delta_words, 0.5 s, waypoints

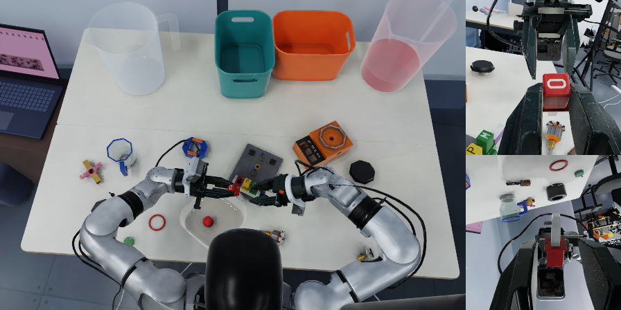R 63 797 256, -83 56 4, -16 -18 -97, 30. L 7 792 266, 99 -6 -16, -17 -19 -97, 17. Camera 990, 1 91 41, 100 -1 0

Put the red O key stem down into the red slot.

R right 0 tipaway 0 open 1 L right 1 up 6 away 1 tipright 1 close 16
